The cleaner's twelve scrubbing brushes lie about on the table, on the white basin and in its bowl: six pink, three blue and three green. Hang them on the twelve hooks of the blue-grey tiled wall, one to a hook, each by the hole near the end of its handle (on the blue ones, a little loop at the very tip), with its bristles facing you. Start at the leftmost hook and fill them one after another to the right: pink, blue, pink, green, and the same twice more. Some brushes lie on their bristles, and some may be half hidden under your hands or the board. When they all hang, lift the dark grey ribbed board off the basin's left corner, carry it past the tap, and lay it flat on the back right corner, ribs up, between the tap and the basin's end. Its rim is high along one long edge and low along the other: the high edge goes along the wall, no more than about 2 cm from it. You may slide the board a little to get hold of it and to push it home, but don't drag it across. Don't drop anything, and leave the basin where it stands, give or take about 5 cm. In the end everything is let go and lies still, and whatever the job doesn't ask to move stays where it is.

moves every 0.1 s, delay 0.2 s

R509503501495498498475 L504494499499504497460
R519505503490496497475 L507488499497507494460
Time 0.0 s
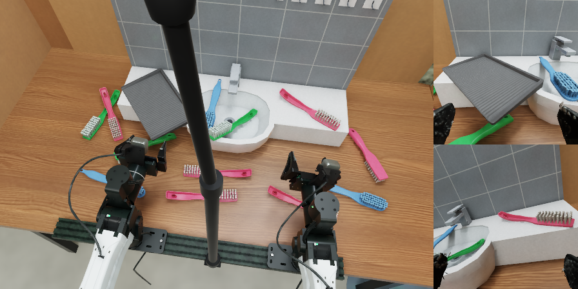C559 R568696360504501600595530496097 L452701374522506597597503478097

R525506504485491495488 L512478498496512490473
R520497506484484493500 L518464496497517486490
R504490505492481493500 L518467495499515488495
R503489507492479491500 L521467493499517487500
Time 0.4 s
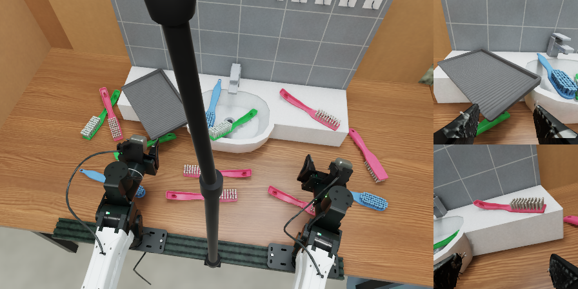C559 R581703360512519597594529483072 L452700374526511596597496475050

R513491507490480489500 L522464493498519486500
R513489507493484490500 L517468494499515489500
R517490508493484488500 L520466493499517488500
R522493508490484487500 L521463492499518487500
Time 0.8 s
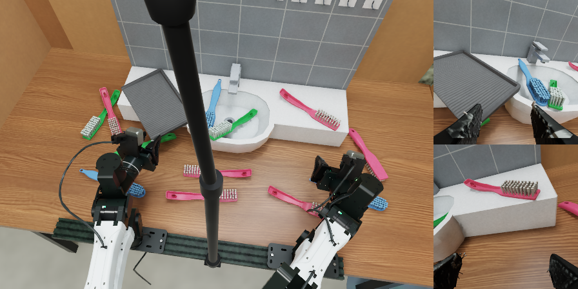C559 R587706361500537593596527489072 L456694373539512591591483463048

R522490508493487487500 L517466494500515489500
R526492509493486485500 L518465493500516488500
R531493509490486486500 L519463492498518487500
R527492509494489487500 L515467493499514490500
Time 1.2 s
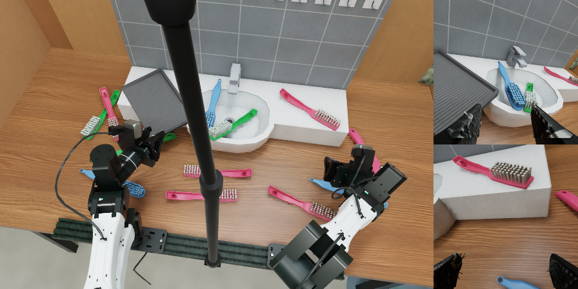C559 R593709363492552585597523495072 L461687372552510585583471452048

R531495508492489486500 L517466492499516489500
R536499507487489487500 L518463492498517487500
R533499507490491488500 L514468494499514489500
R536500507490490486500 L514468492498515489500
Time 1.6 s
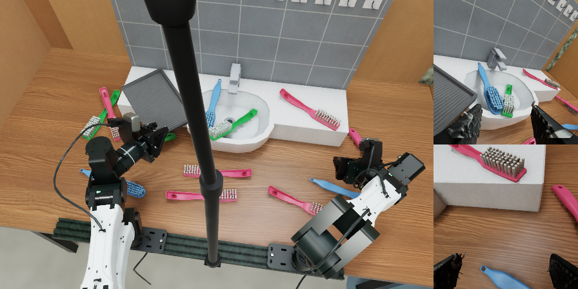C559 R601710364486564576598518503072 L465680372564507576572460443048

R538502506486490487500 L516465491497516487500
R534501506489492489500 L512469493497513490500
R536504505488491488500 L514469492496515489500
R539505505485490489500 L516466491496517488500
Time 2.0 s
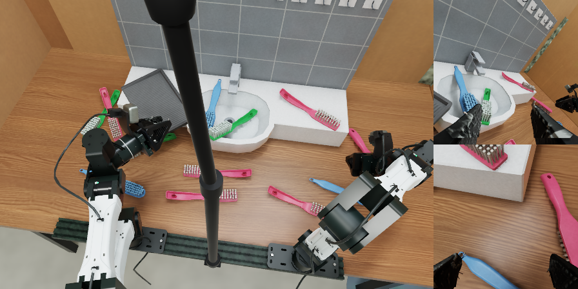C559 R611712366485576563599512509072 L469673371574501567559450436048

R534503506489492490500 L513471492496514490500
R536505505487492490500 L514472490494515489500
R538505504483491490500 L517467490494517488500
R534505505488492491500 L514473491494514490500
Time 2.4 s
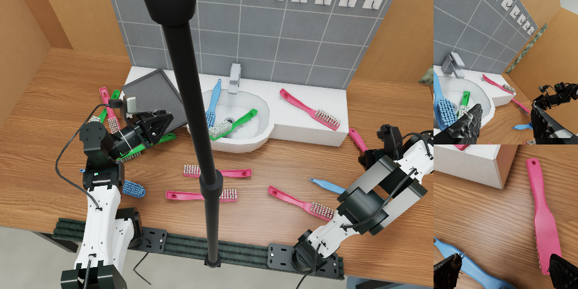C559 R621715367486586550599508514072 L472666370581495558545443432048

R532510505488492491500 L513476492492514490500
R527511505487492493500 L512475492495513491500
R528513508487492493500 L512476493494513491500
R519510507491493494500 L508481494494510494500
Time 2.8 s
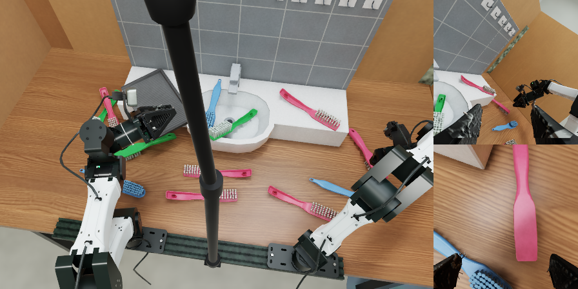C559 R631718367489593535598505519072 L476659369587487547530437428048

R510511507495494495500 L507483494495508495500
R505510507497496497500 L506483494498507496500
R501512508498496498500 L506483494499506497500
R501513510499497499500 L505484495499505497500
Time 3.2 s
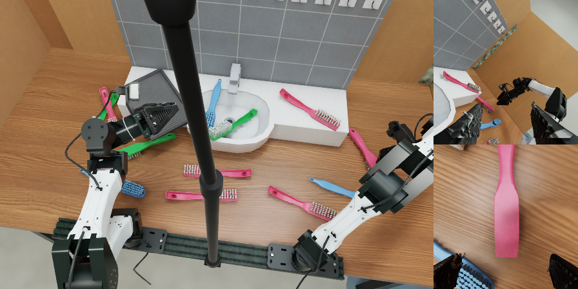C559 R636722368491596525597503522072 L478656369590484540518430431048

R500512509500497499500 L504484495501505498500
R498513507 L504485495502504498500
R496515506499497501500 L504486495501504498500
R494517504498497502500 L504485495502504498500
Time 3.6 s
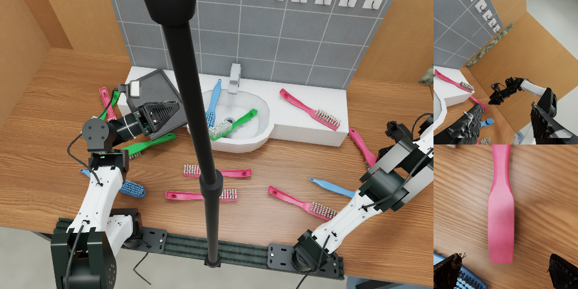C559 R638724370494597525597500523072 L479654368591482537514427432048

R494516504498497502500 L503486496502503499500
R495512503498498502500 L503488496502503499500
R495509503498498502500 L503488496503502500500
R495509503 L502489496503502500500
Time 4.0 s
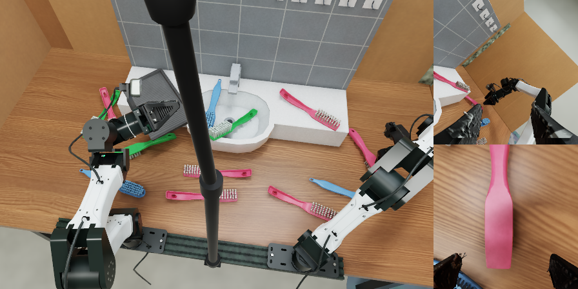C559 R638726370494597525597500524072 L480653368591481536511426433048

R495508504 L502489496503502500500
R495507504 L502489496503502500500
R496505503 L502491497503501500500
R499502502 L501495498
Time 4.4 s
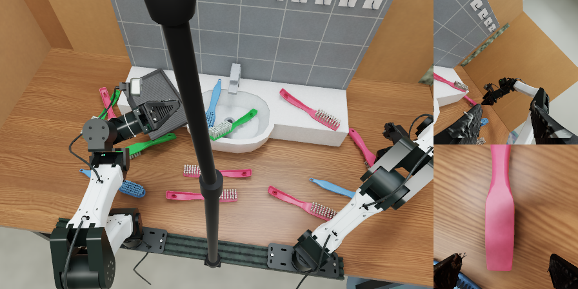C559 R637728370493597524597501525072 L480652368592481535510427433048

R500501501 L500498499
hold
hold
hold
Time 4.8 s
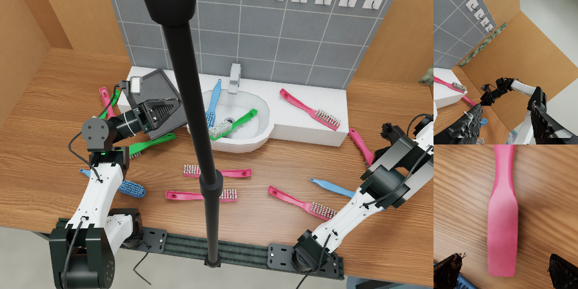C559 R637729371492597523597502525072 L480650367592480534509428432048

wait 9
R498510505499501499500
R495519509498502499500
R493525509496503500500
R491525501495504502500
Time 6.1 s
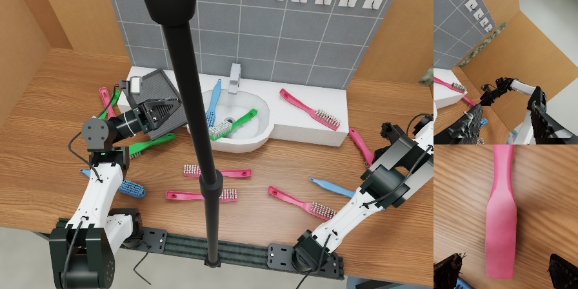C559 R637730373493597524596500526072 L480650367592480533509428431048

R493525496495504502500
R495522495496504502500
R494520495496504502500
R493519495497503502500
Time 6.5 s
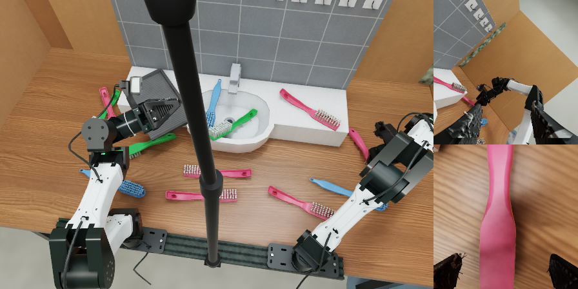C559 R636735376494597523597500526072 L480650367592480533509428431048

R494518495497503502500
R494517494497503502500
R494517494497502502500
R493517494497502502500
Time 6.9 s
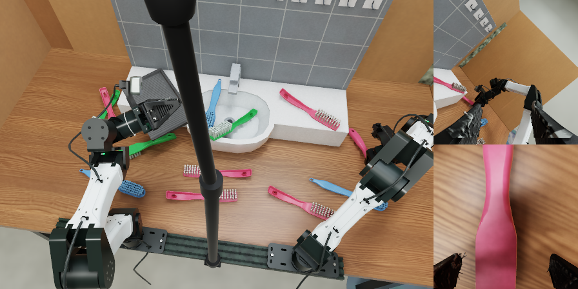C559 R636739377495597522597500525072 L480650367592480533509428431048

R494514494497502502500
R494511494497502502500
R495509493497502502495
R495508493497502502495
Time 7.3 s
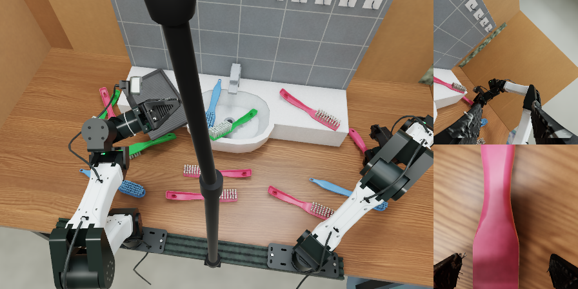C559 R636741377494597522597500525072 L480650367592480533509428431048

R495508493497502501492
R496508493498502501492
R496506495498502501492
R498502497499502501492
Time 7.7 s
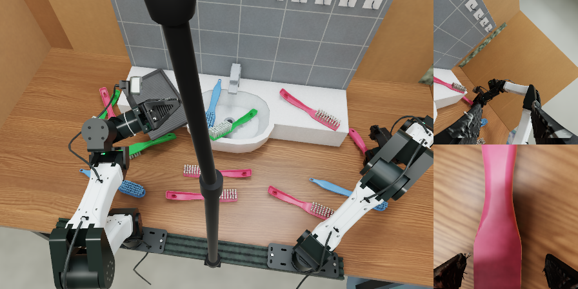C559 R635742377494598521597501525063 L480650367592480533509428431048

R500501499500501500492
R499500499500500500492
R500500499500500500492
R501499500500500500492
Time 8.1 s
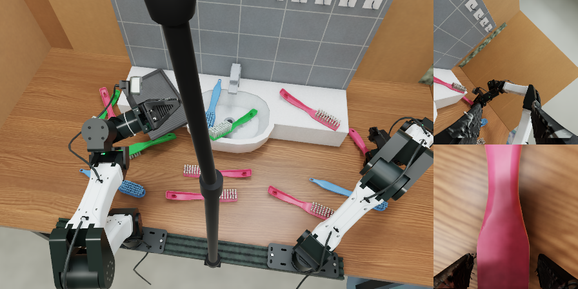C559 R634743376493598519597502523050 L480650367592480533509428431048

R501499500500500500492
R501499500500500500492
R501499500500500500492
R501499500500500500492
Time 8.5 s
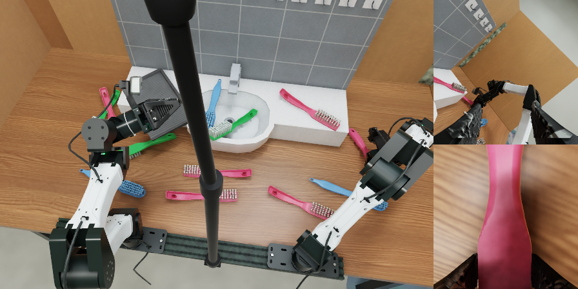C559 R634744376493598519597502523038 L480650367592480533509428431048

R501499500500500500492
R501499501500500500495
R501499501501500500495
R501499501501500499506
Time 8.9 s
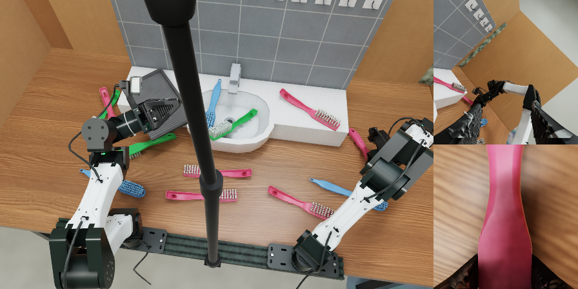C559 R634744376493598519597502523035 L480650367592480533509428431048

hold
hold
hold
R500483500
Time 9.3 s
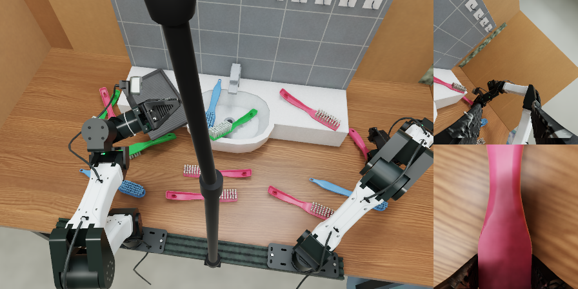C559 R634744376493598519597502523035 L480650367592480533509428431048

R500468500
R501444502
R505423508505500496500
R499411514510501496500
R490410516513501497500
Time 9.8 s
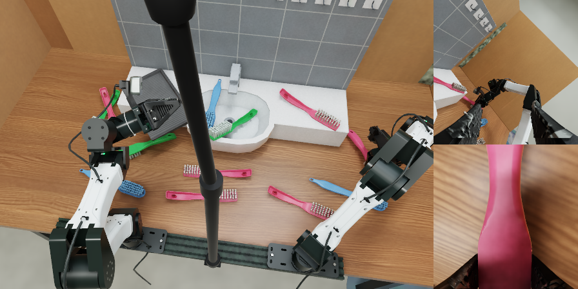C559 R632738373487598514597509523035 L480650367592480533509428431048

R469422519517502503500
R453433522520502507500
R447448521520502510500
R445462516519502512500
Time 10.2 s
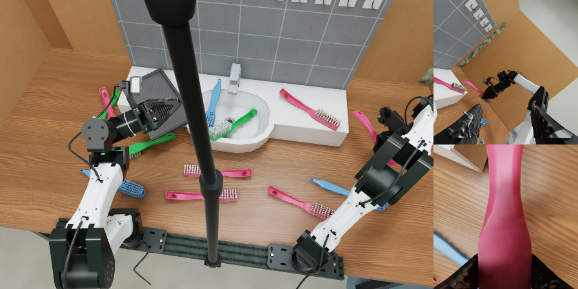C559 R628714376489597523597506522035 L480650367592480533509428431048

R447473513517502513500
R459480510513502511500
R458479510513502511500
R456478511514502511500
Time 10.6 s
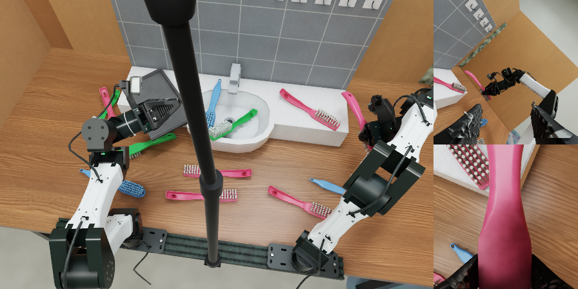C559 R613705381481591538597511522035 L480650367592480533509428431048

R450476511515502512500
R459477509513502510500
R458478507513502511500
R456479507513501512500
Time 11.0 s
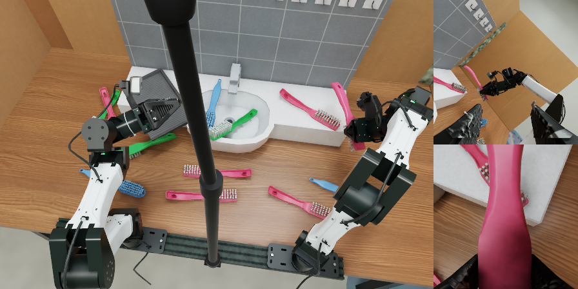C559 R602701384475584548596516522035 L480650367592480533509428431048

R449478506513500514500
R458479505511500512500
R458479502510500513500
R456480502510500514500
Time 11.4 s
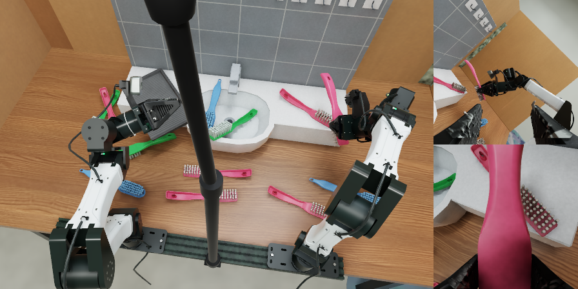C559 R590697388470575559595520524035 L480650367592480533509428431048

R450479501511499515500
R459480499508498514500
R459481496506498515500
R457481496507497515500
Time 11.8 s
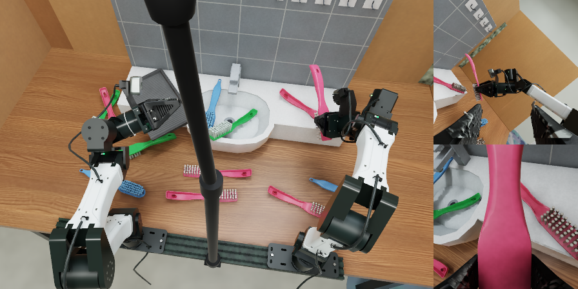C559 R578693390463565566593526527035 L480650367592480533509428431048

R450480494508495516500
R460481493506496514500
R460482491504495515500
R458482490504494515500
